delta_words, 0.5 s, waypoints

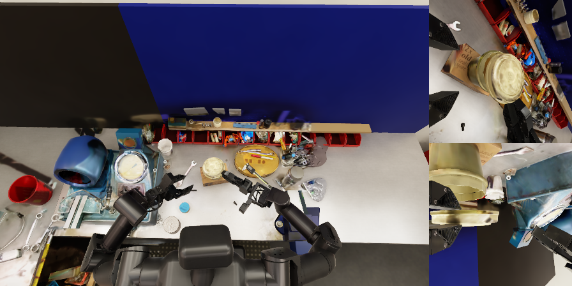R 47 1157 394, -82 10 56, -5 -99 10, 21. L -147 1127 341, 58 64 50, 65 0 -76, 60. Camera 1402, 0 89 45, 100 1 0

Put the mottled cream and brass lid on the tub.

R down 7 away 17 tipaway 1 ccw 1 tipright 2 close 21 L right 1 up 1 tipaway 0 close 1
